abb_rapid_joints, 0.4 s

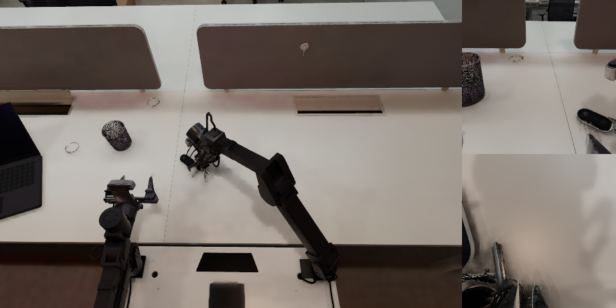R joints 47 139 123 -54 5 8, 385 89 16, 24 18 -95, 62 -79 0, 10. L joints 2 2 0 -1 3 -1, 246 299 140, 99 -3 -11, -3 -100 3, 88. Camera -146 -37 956, 52 3 -86, 2 -100 -2
T_ROB_R: MoveAbsJ [46.5,139.4,122.6,-53.8,4.6,7.8], vmax, fine, tool0;
T_ROB_R: g_MoveTo 9.6;
T_ROB_L: MoveAbsJ [1.6,2.3,0.1,-1.4,2.8,-0.8], vmax, fine, tool0;
T_ROB_L: g_MoveTo 88.2;

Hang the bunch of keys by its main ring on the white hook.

T_ROB_R: MoveAbsJ [46.8,139.8,122.4,-54.2,4.9,7.5], vmax, fine, tool0;
T_ROB_R: g_MoveTo 0.0;
